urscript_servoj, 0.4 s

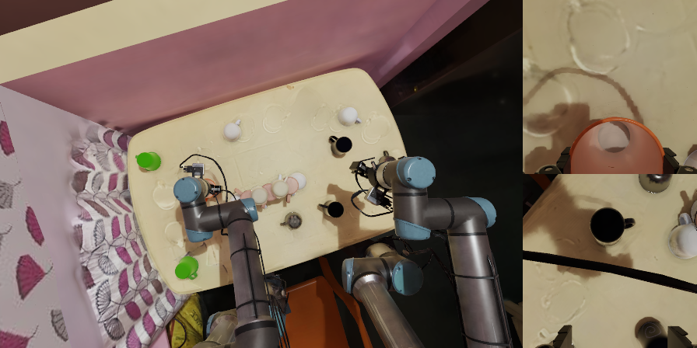R joints 74 -109 119 -99 -90 34, 370 -220 236, 0 0 -100, 77 64 0, 88. L joints 84 -77 115 -129 -90 -166, 515 332 67, 0 0 -100, -34 -94 0, 77. Camera 453 134 1162, 4 -3 -100, -32 -95 1
servoj([1.2849, -1.9049, 2.0717, -1.7348, -1.5712, 0.5874]) # right
rq_move(0) # right
servoj([1.4686, -1.3353, 2.0156, -2.2503, -1.5713, -2.8904]) # left
rq_move(32) # left

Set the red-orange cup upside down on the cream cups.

servoj([1.3264, -1.6290, 1.7868, -1.4097, -1.4573, 0.6881]) # right
servoj([1.4316, -1.4518, 1.9910, -2.1522, -1.5804, -2.8807]) # left
rq_move(111) # left
